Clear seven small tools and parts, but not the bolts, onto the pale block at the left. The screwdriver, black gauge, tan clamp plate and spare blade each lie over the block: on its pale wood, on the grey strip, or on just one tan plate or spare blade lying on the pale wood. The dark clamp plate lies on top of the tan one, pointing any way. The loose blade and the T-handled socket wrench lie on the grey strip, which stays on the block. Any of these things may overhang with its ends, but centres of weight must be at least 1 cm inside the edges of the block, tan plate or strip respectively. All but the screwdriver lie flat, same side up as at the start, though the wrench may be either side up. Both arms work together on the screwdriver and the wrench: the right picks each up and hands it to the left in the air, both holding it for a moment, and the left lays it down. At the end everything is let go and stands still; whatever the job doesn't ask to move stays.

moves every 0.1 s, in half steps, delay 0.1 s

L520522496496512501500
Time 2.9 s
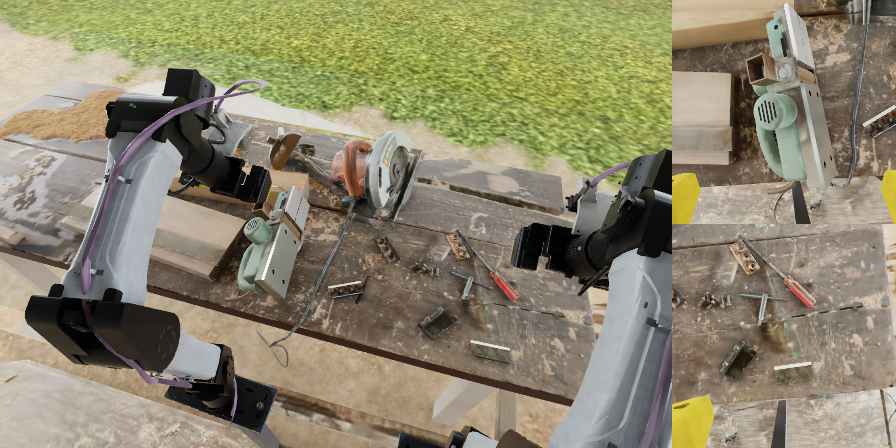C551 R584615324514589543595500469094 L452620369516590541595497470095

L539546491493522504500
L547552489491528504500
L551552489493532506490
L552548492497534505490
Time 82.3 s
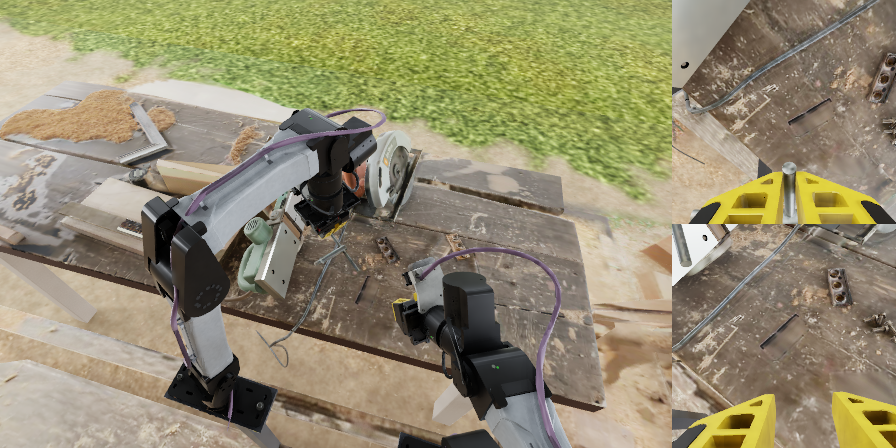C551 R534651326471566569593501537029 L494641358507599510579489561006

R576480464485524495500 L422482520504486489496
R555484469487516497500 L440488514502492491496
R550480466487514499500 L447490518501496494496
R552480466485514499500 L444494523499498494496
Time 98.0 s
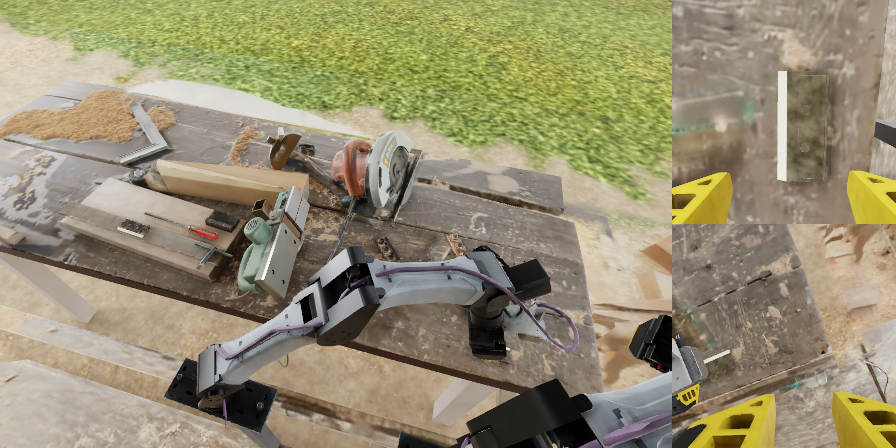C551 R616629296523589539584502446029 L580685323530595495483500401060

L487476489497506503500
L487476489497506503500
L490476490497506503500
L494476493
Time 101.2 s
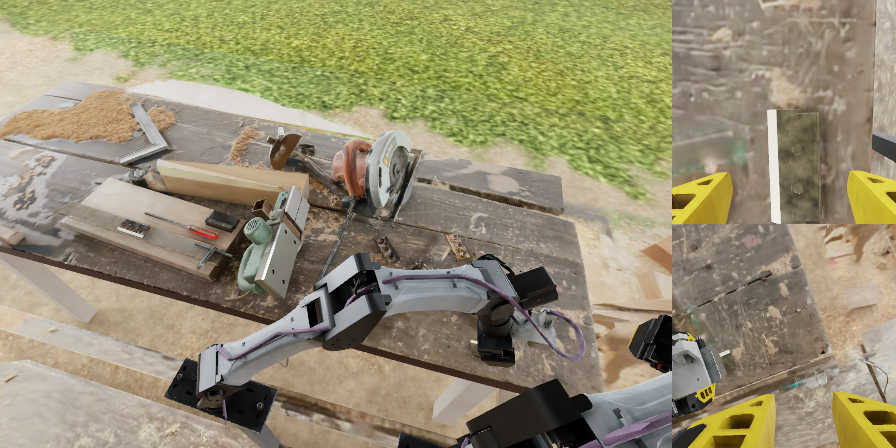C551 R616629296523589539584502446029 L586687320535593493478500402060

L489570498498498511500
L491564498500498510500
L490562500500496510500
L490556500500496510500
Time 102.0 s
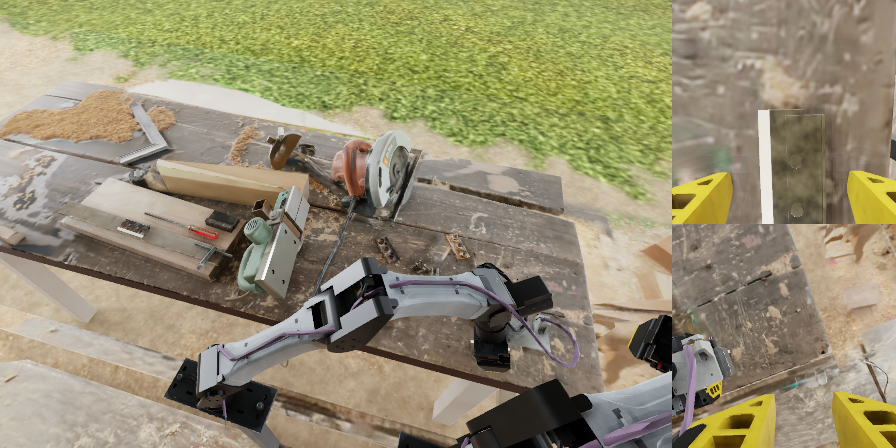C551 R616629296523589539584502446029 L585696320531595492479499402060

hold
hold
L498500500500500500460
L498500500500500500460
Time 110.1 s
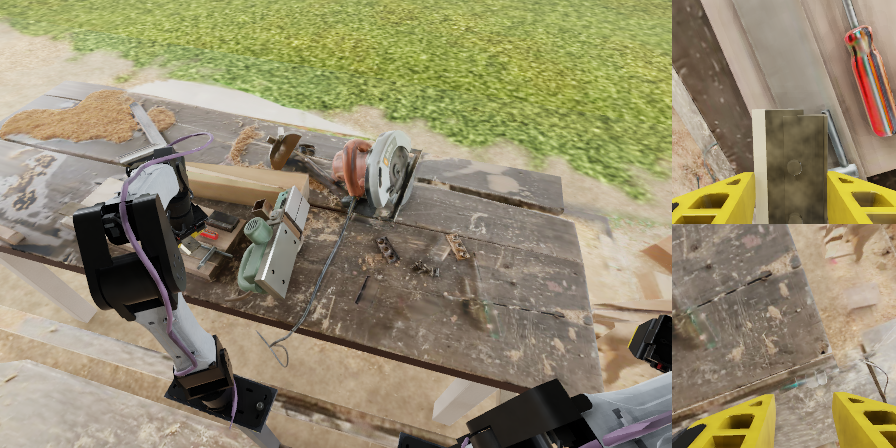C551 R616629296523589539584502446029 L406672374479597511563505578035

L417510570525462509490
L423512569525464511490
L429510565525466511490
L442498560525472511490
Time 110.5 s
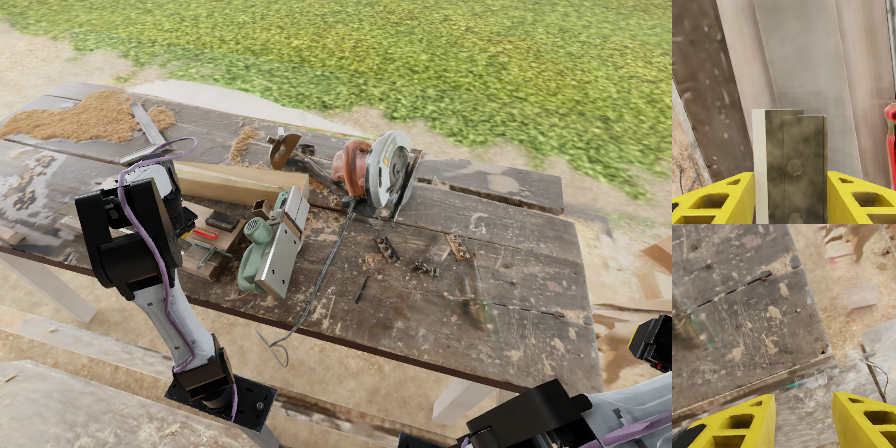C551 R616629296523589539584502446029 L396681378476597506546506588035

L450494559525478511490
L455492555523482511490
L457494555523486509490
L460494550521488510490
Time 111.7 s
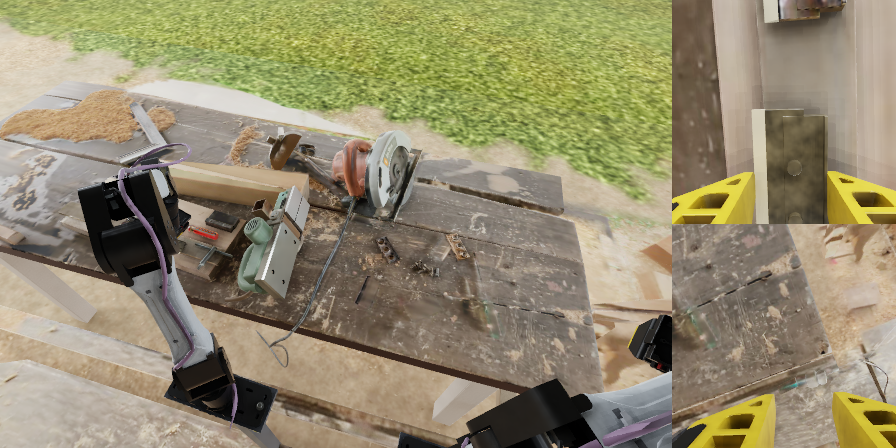C551 R616629296523589539584502446029 L390686382471595509536502593035

L482502529511496502490
L482502529511496502490
L482502529511496502490
L483502526511498502490
L488502521509498502490
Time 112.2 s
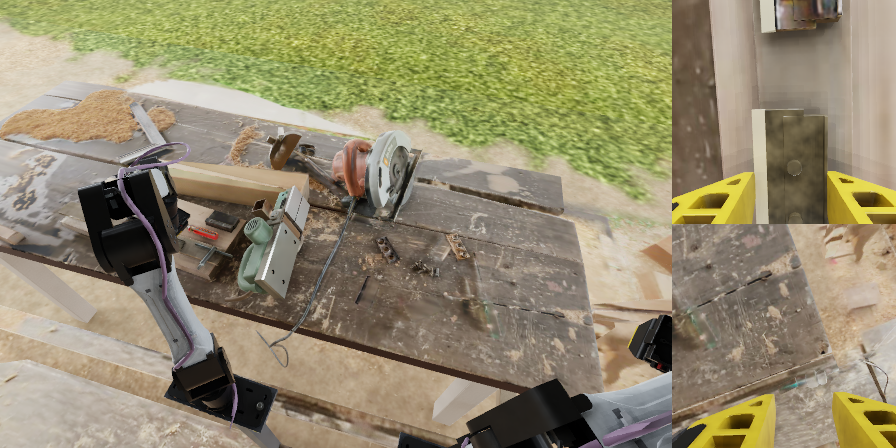C551 R616629296523589539584502446029 L389686384471595509535502594035

L493502516509500502490
L495502515506500501490
L495502515506500501490
L495502513506500501490
L495502513506500501490
L495502513
L497502513
L497502513
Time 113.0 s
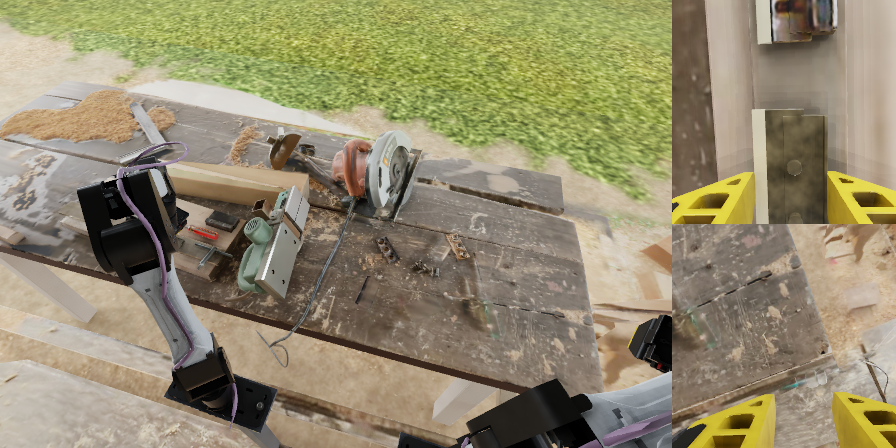C551 R616629296523589539584502446029 L388687384471595511534500594035

L497502513
L497502513
L497502513
L496502511
L496502511
L496502511
L496502511
L498502511
L498502511
L498502511
L498502511
L498502511504500501514
L498502511504500501514
L498502511504500501513
L501502506
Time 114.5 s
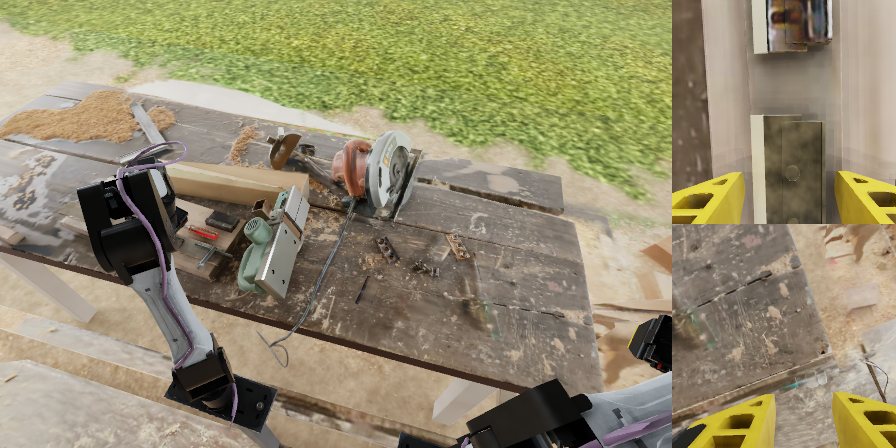C551 R616629296523589539584502446029 L387687385470595512534499594047

L500500500
hold
L501500496
L505500495
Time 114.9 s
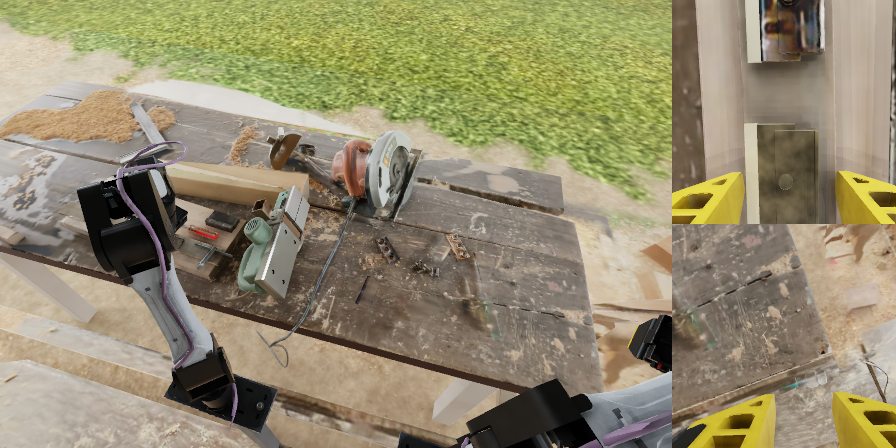C551 R616629296523589539584502446029 L386687387469594514534497594047

L505500493
L506500492
L506500492
L510466490
L514434489
L524398486498514500500
L530364487501528506500
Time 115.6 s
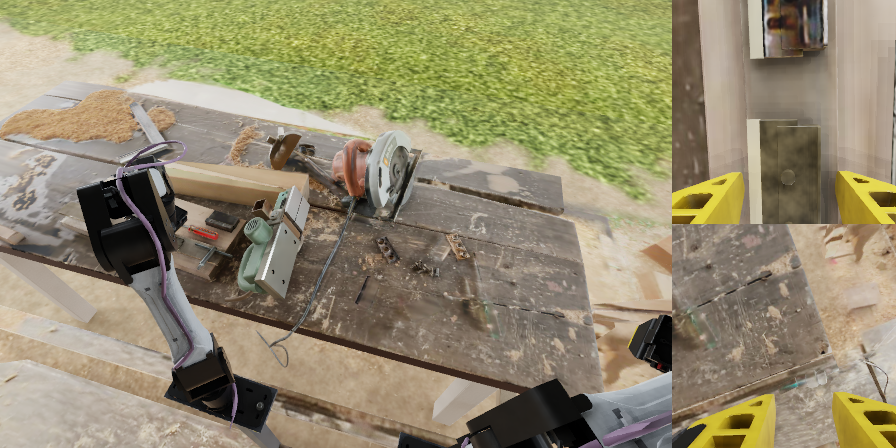C551 R616629296523589539584502446029 L387686385471595511534499594047

L548338487509542510511
L560330484510550510511
L583346479509556510520
L597362474506560509515
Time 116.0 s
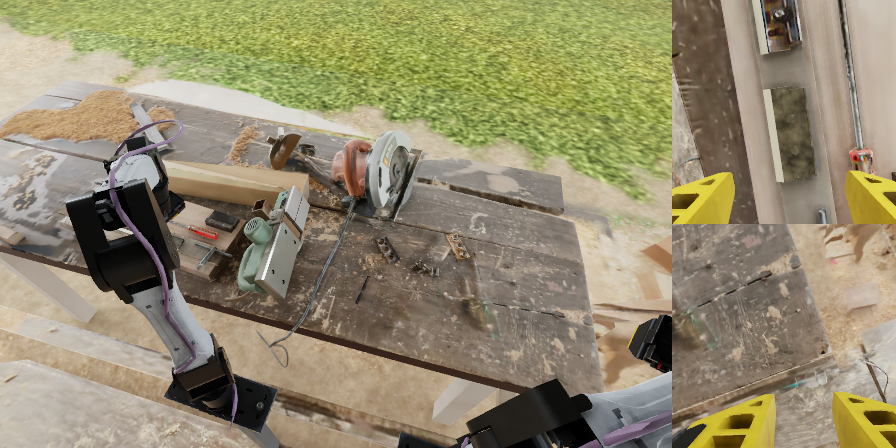C551 R616629296523589539584502446029 L392667383471594518548498587061

L601394473504554507522
L601416473504548507514
L595436476503542505508
L595452476503540505510
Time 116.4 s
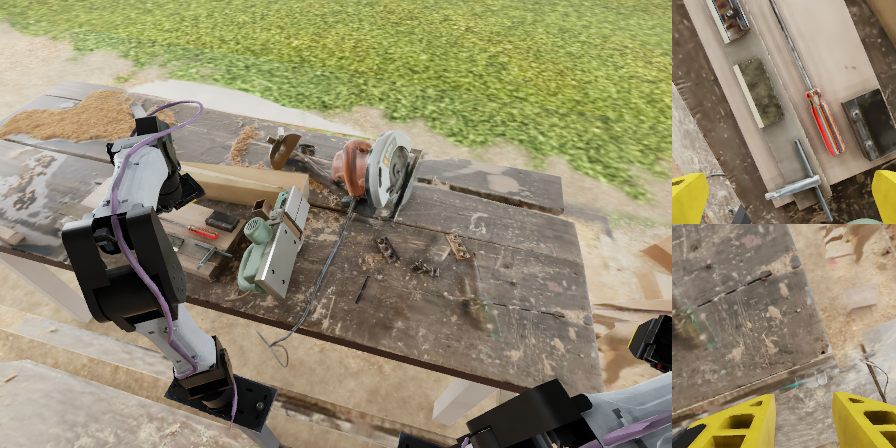C551 R616629296523589539584502446029 L408652381474592529571498570085

L596458478503540505510
L594460479505538505505
L595460483507538505500
L595462483509536504500
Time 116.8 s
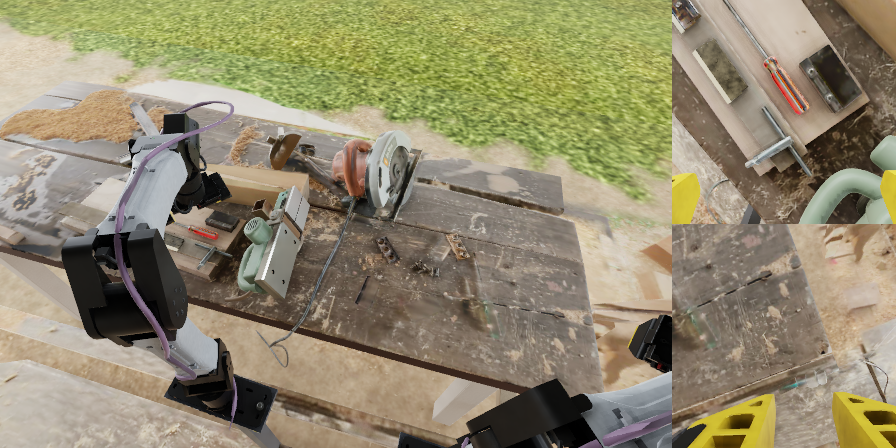C551 R616629296523589539584502446029 L421649380478592533582499557094

L593466485509536504500
L593468485511536504500
L591470488511534504500
L590470488512534506500
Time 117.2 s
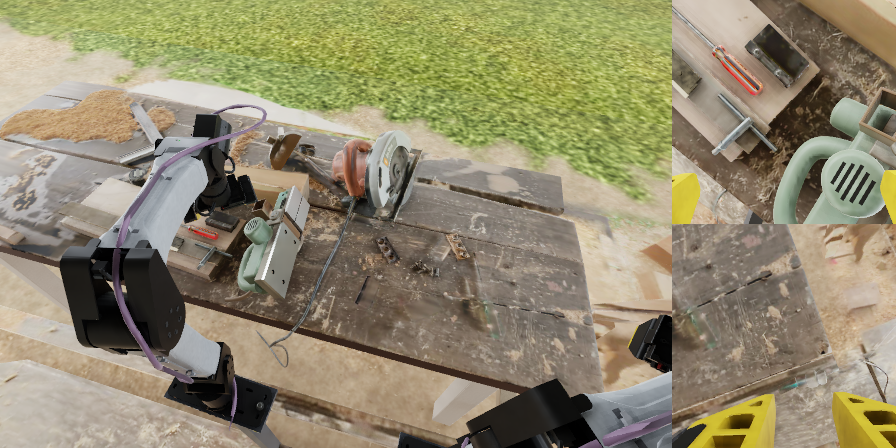C551 R616629296523589539584502446029 L438647380486591538592499538094

L588470492513534505500
L587470493515532505500
L583470496517532502500
L584468499519532502500
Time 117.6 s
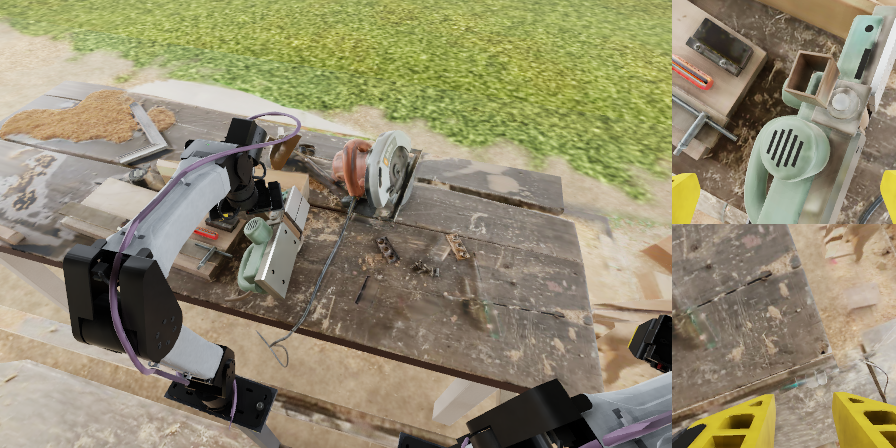C551 R616629296523589539584502446029 L453647379492591541598499520094

L584468501519532502500
L587470503519532502500
L587476505518534500500
L588482509516534500500
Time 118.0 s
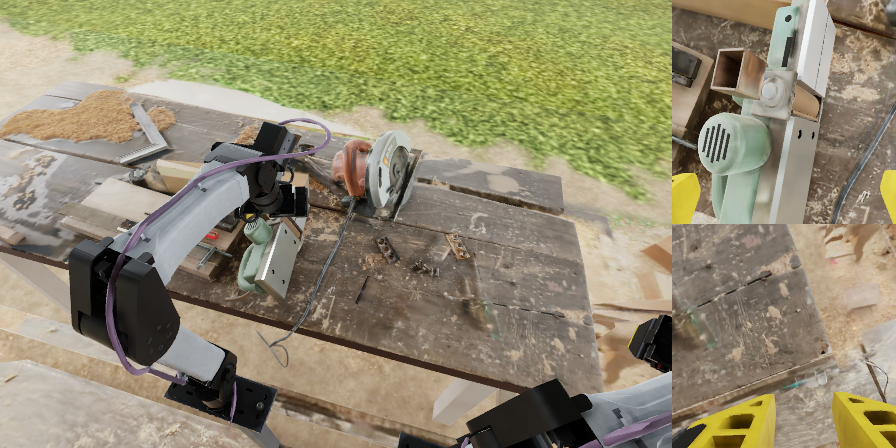C551 R616629296523589539584502446029 L468647378500589545600499503094

L589486511516534500500
L592490510516534498500
L595488511518534496500
L597488511518534496500
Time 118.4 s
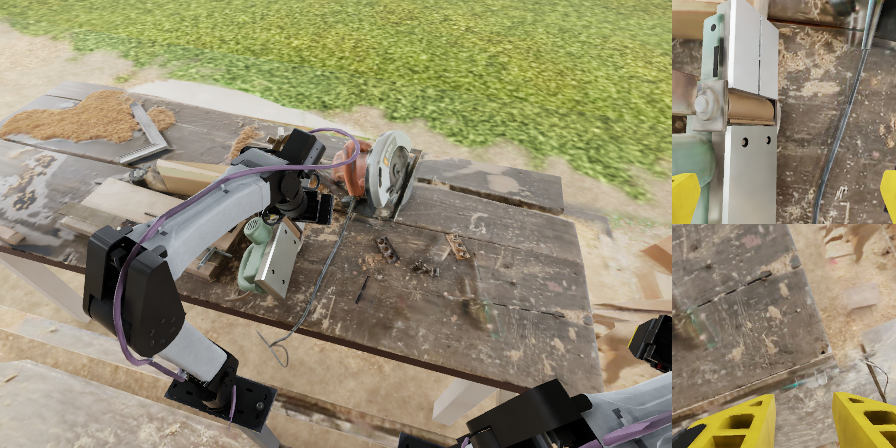C551 R616629296523589539584502446029 L479649379506589546599500488094

L599490512517536494500
L601492512517538492500
L601488512516538490500
L604488513518538490500
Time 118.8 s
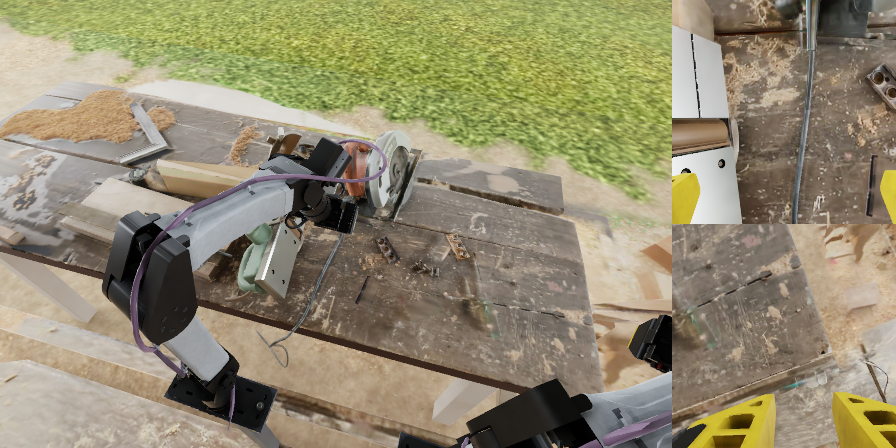C551 R616629296523589539584502446029 L495654380514588546595500470094

L607488513518540490500
L608486515518540488500
L610484514517540486500
L612480516519540483500
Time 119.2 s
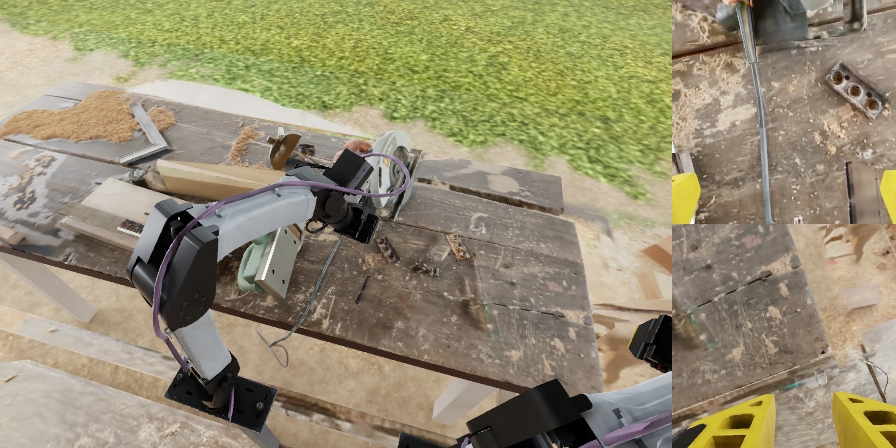C551 R616629296523589539584502446029 L508660381522587543588500453094

L614478515519540483500
L614480515519540483500
L616482515519542483500
L614482515518542481500
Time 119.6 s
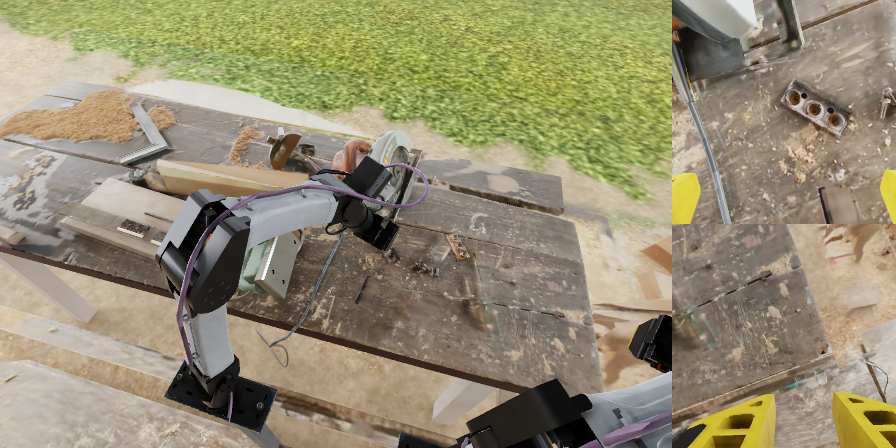C551 R616629296523589539584502446029 L521666382531586540579500439094

L614484513518542481500
L616484513518542481500
L615484511516542482500
L617486510516542480500
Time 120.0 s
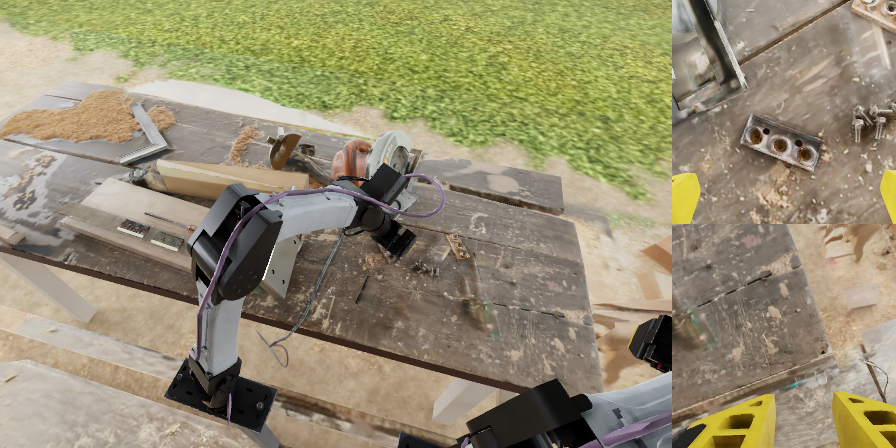C551 R616629296523589539584502446029 L533672384539585536569499427094

L617486508516544480500
L614488507514544480500
L614490505514544480500
L612488503514542480500
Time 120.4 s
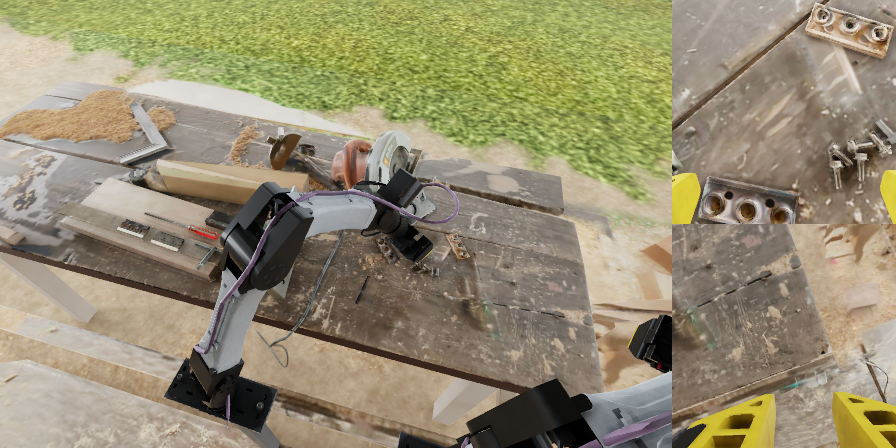C551 R616629296523589539584502446029 L546678386548583529555498416094

L604488499514540482500
L587478497513534483500
L577472497511530483500
L569470497511528483500
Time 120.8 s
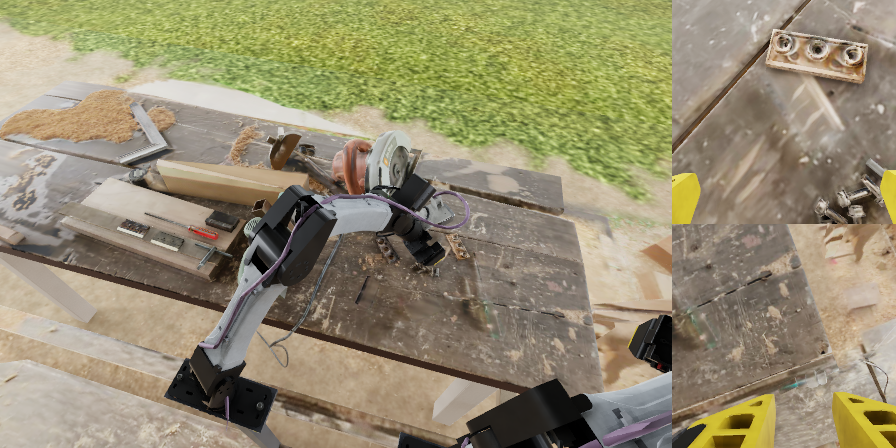C551 R616629296523589539584502446029 L558684386554581522542497409094

L565470498511524483500
L558472493509522486500
L554472492508520488500
L552468492508518488500
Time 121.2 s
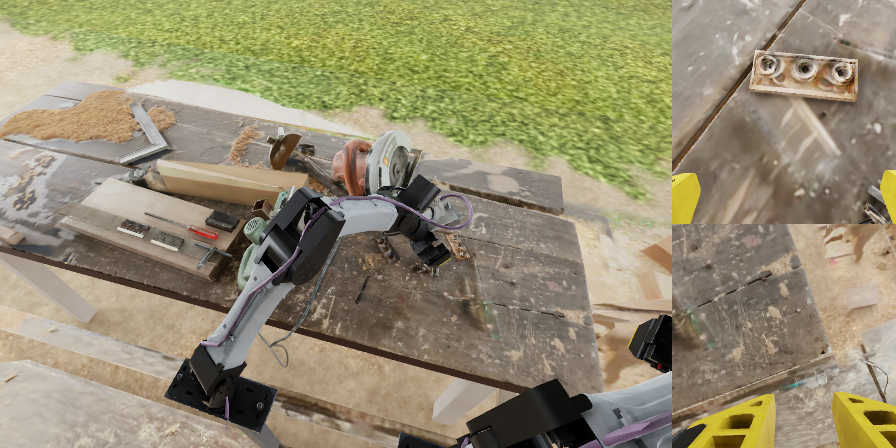C551 R616629296523589539584502446029 L563687387558579519534497406094

L549466491508518488500
L543470490506516490500
L542474488506516490500
L538474487504516491500
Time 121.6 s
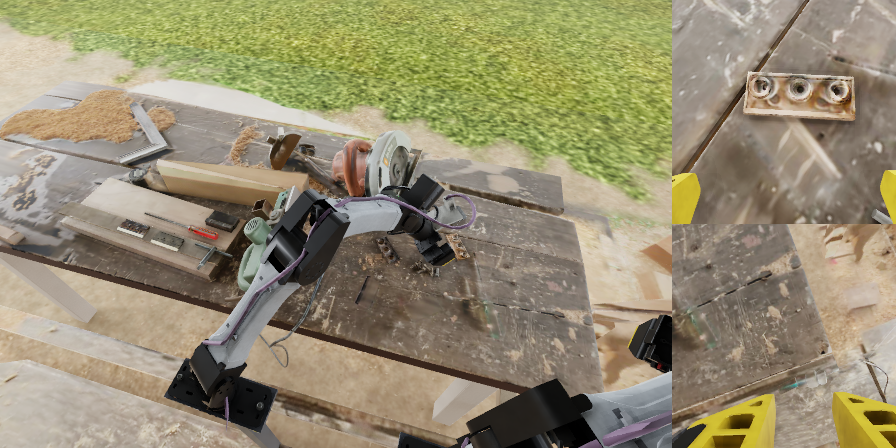C551 R616629296523589539584502446029 L567687388561578517530498405094

L531472485504514491500
L529468485504512491500
L528464488506510490500
L526464488506508492500
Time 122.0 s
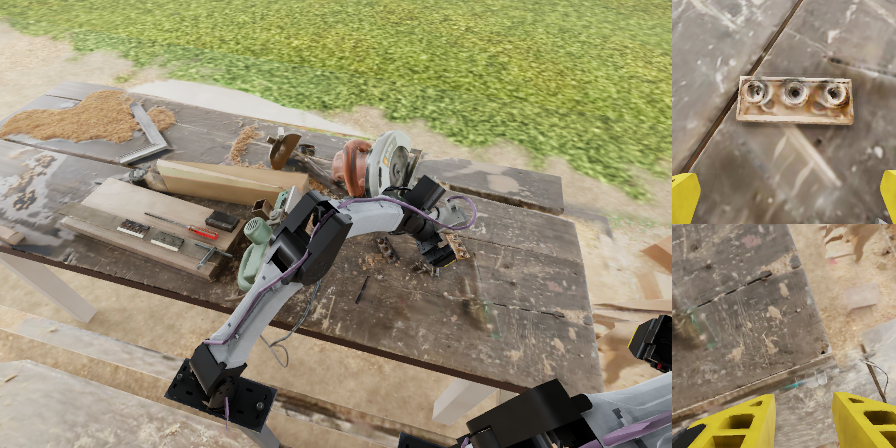C551 R616629296523589539584502446029 L568688388561578515528497404094

L526464488506508492500
L524466490505506493500
L517470494503504493500
L508480500
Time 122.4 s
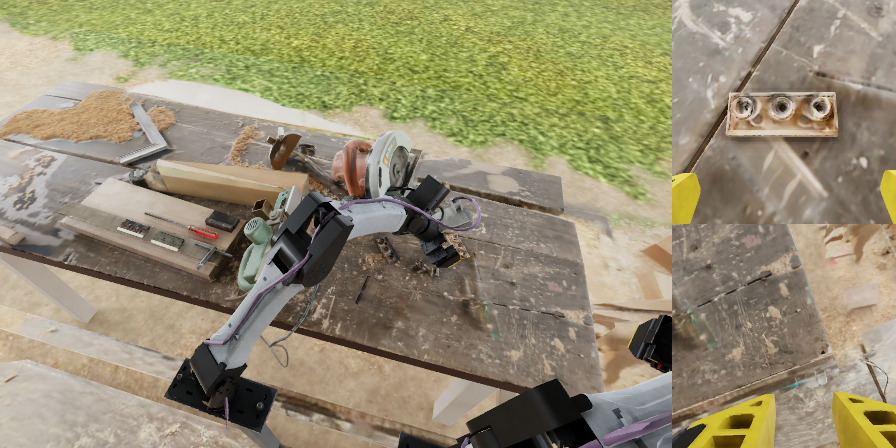C551 R616629296523589539584502446029 L571686386563576514525498403094

L498488502
L497490505
L497490505
L499490504
L498490502
L498490502
L500490502
L500492500
L500492500
L500492502
L500492502
L500492500
L500492500
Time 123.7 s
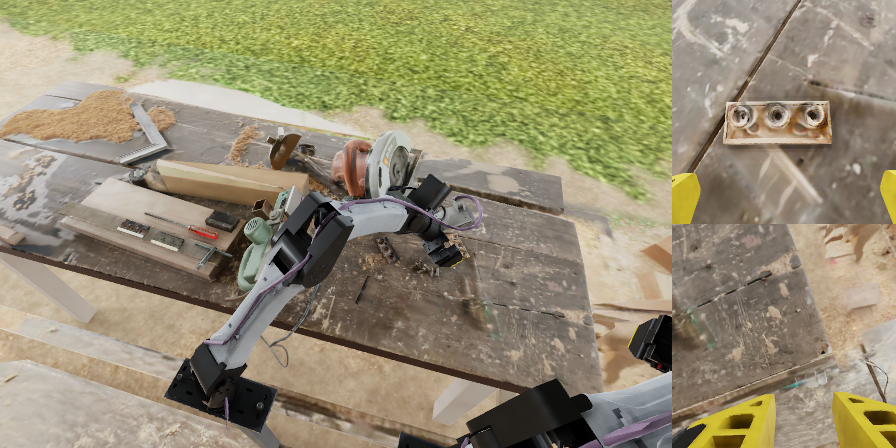C551 R616629296523589539584502446029 L572685386564576514524498403094

L500494500
hold
L498504500
L498506500
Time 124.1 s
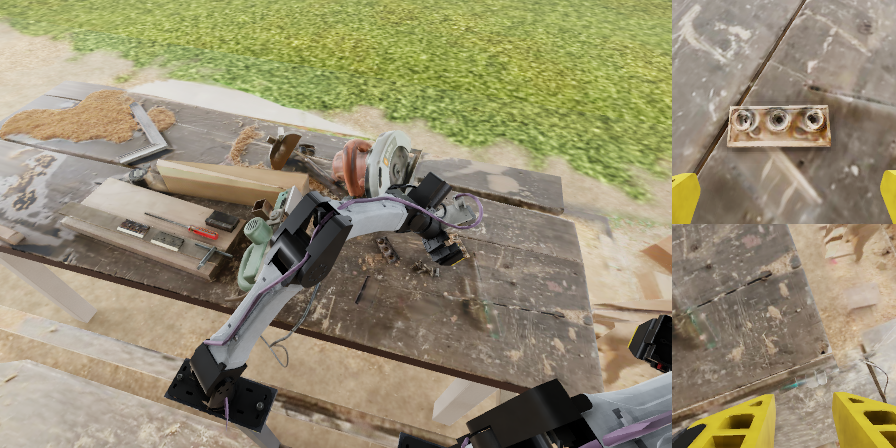C551 R616629296523589539584502446029 L572683386565575515524498403094

L498506500
L500506498
L500506498
L500506498
L498506500
L521516512502500498500
L539526518503500497500
L548532522505502495500
L541562517
L530582506
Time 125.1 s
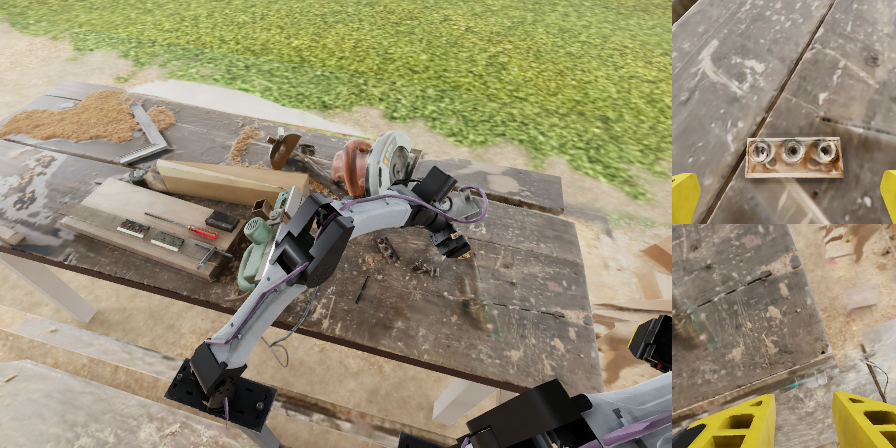C551 R616629296523589539584502446029 L577680390568571517524501403094

L525580503
L520566499
L514556499
L512554497
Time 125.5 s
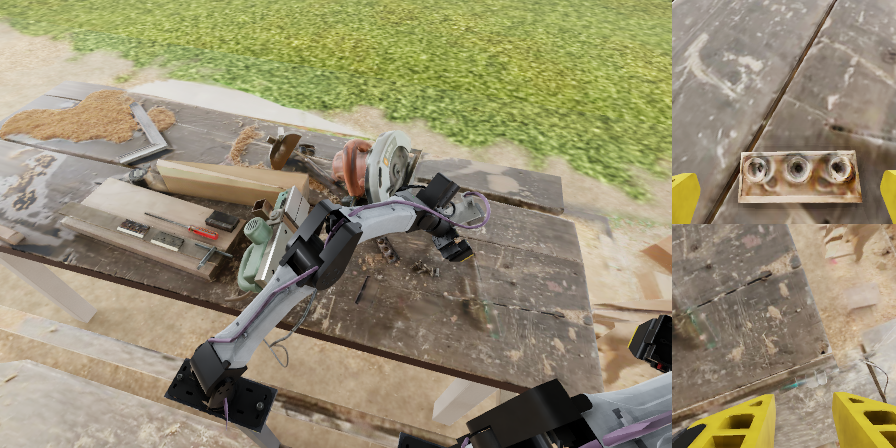C551 R616629296523589539584502446029 L580686392568571517523501403094

L509558496
L507562494
L507564494
L507562494
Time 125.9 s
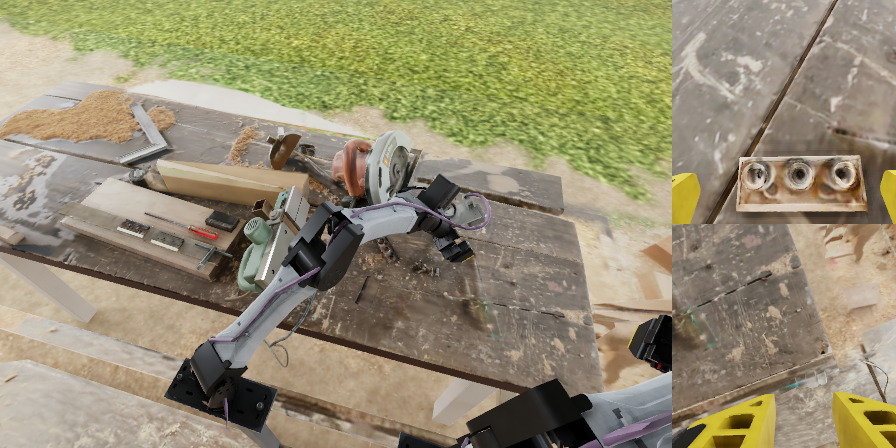C551 R616629296523589539584502446029 L581688392568572517523501403094

L505556497
L507550496
L508544498
L508544498
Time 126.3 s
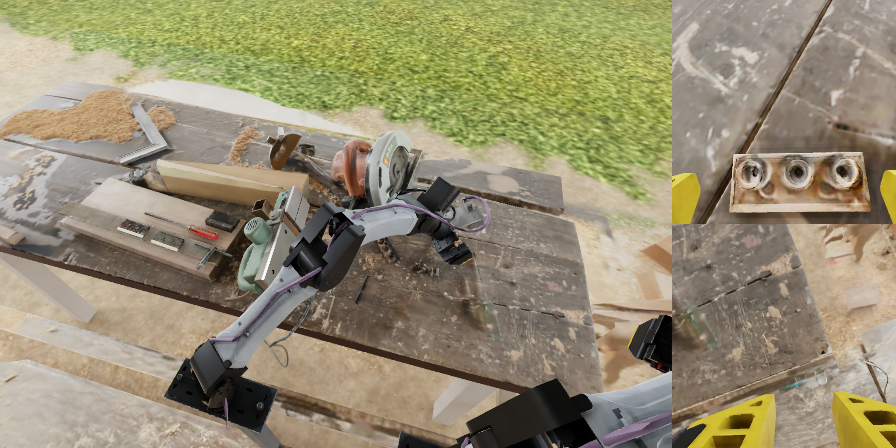C551 R616629296523589539584502446029 L581690391567572516523500403094

L508544498
L506544499
L503540497
L502524498
L502504500
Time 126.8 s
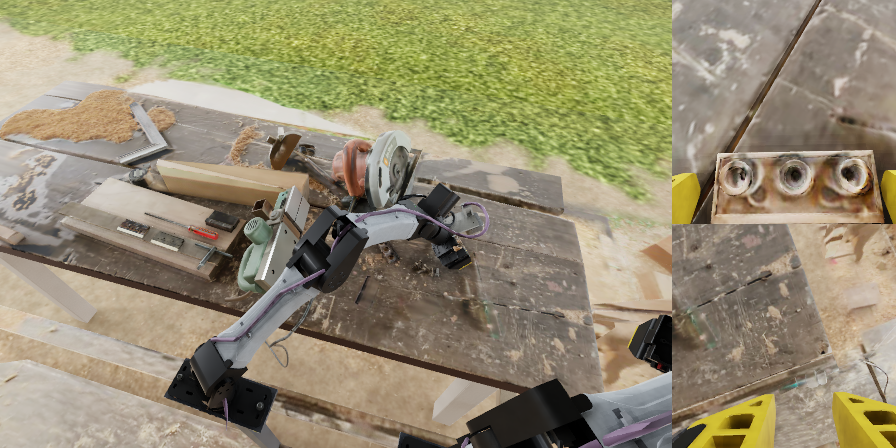C551 R616629296523589539584502446029 L582695391567573515523500403094

hold
hold
L498504500500500500460
L498504500500500500460
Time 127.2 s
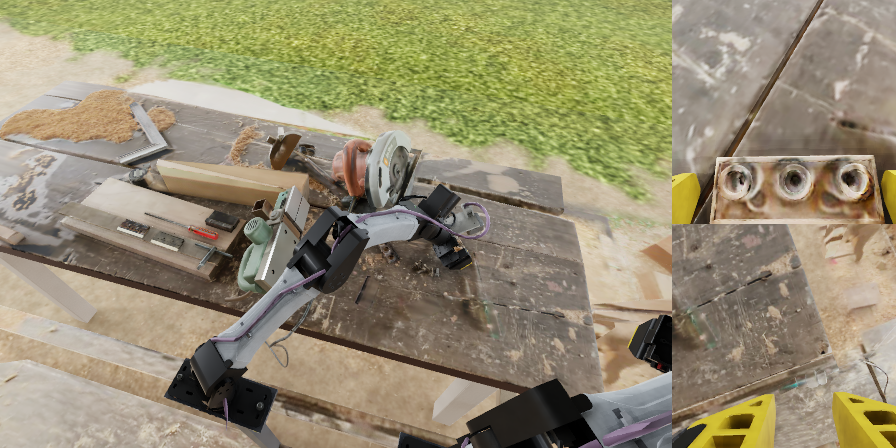C551 R616629296523589539584502446029 L582695391567573516523500403087

L498504500500500500460
L498504498500500500460
L498504498500500500460
L498504498
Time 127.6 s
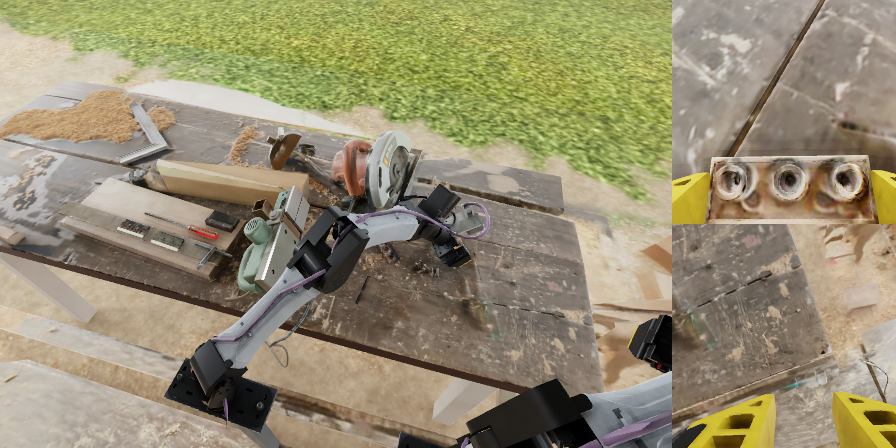C551 R616629296523589539584502446029 L582694391567572516523500403080

L496504499
L495504497
L493504497
L493504497
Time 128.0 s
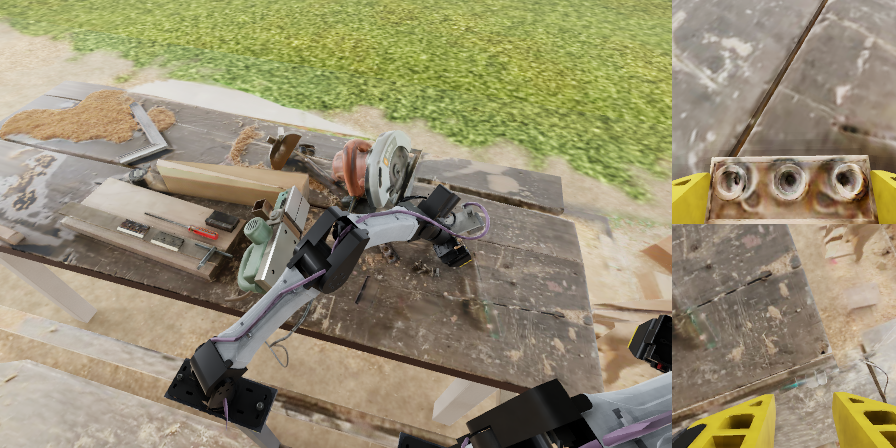C551 R616629296523589539584502446029 L583694392568571517523501403080

L493506497
L493506497
L493504497
L493504497
L493504497
L493504497
L493504497
L493506497
L484474493
L475442491
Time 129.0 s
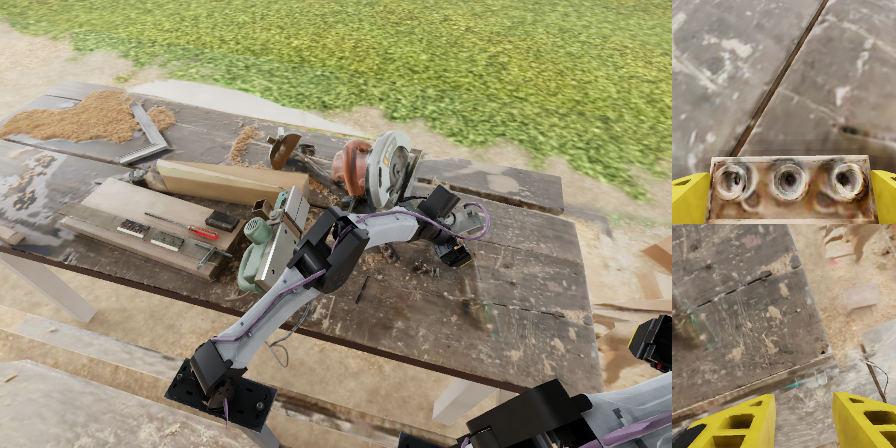C551 R616629296523589539584502446029 L582694391568571517523500403080

L453412490498492502490
L441380495503486497490
L439368503508484488490
L446360523514482480490
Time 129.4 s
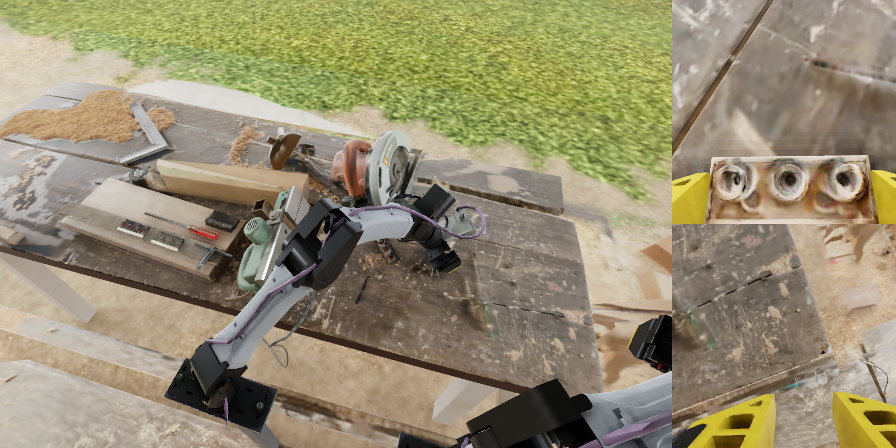C551 R616629296523589539584502446029 L571692385559580513526497403080

L450364534517480476490
L472386537517484476490
L473396535517484476490
L470398531519484473490
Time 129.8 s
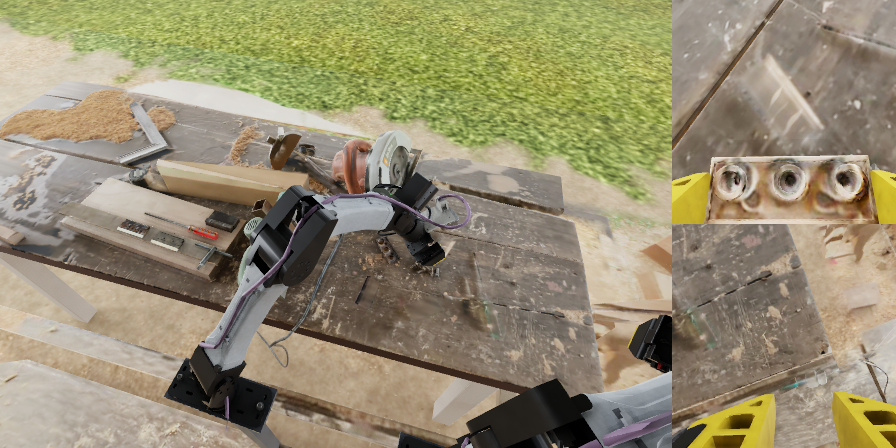C551 R616629296523589539584502446029 L558683384556581518533498406080

L455398527517482476490
L471394535519486473490
L472388541522484470490
L468392538522484472490
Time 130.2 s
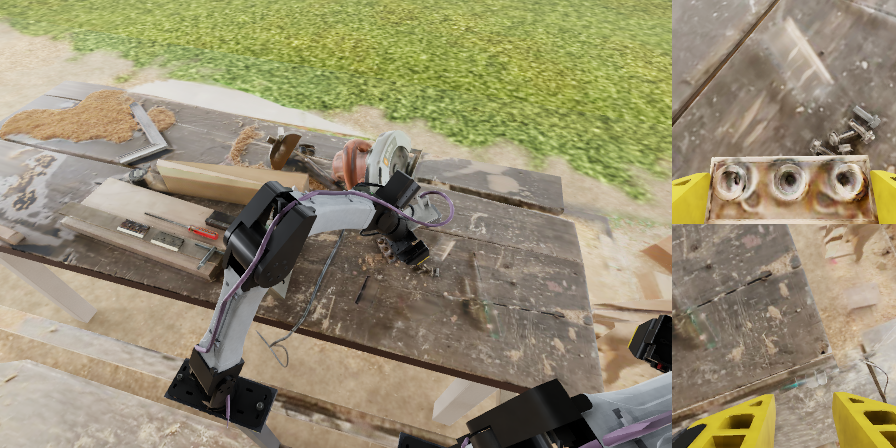C551 R616629296523589539584502446029 L546678383554581522541498409080

L451400529519484475490
L469404534521486475490
L467404536521486475490
L462408533521486475490
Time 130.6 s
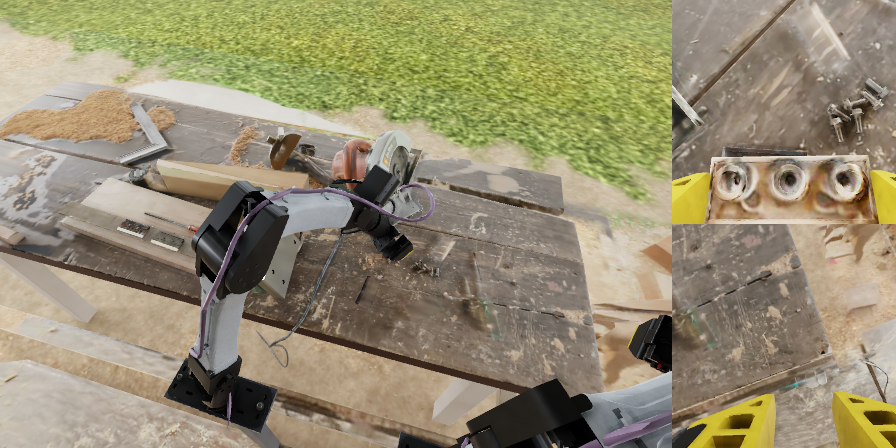C551 R616629296523589539584502446029 L535674383553581526546498411080

L449410530519484477490
L464412533519486477490
L465410535521486477490
L458416530520486479490
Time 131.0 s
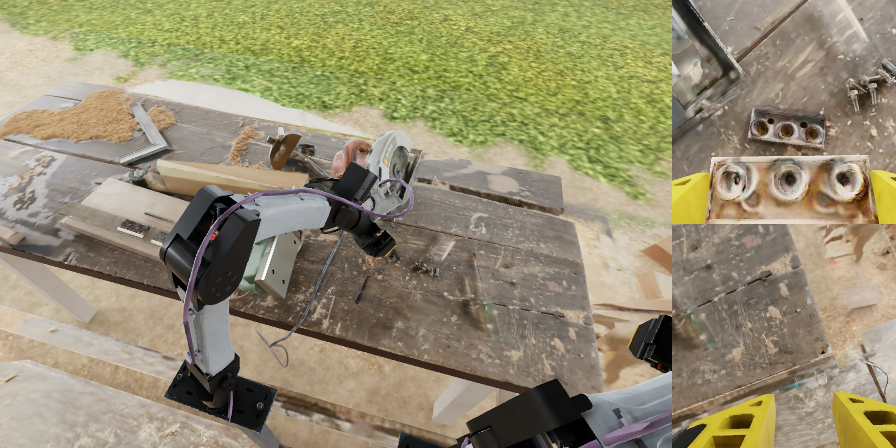C551 R616629296523589539584502446029 L524669383552580531552499415080

L440420526518484481490
L457420528518486481490
L457420528518488481490
L452426525519488483490
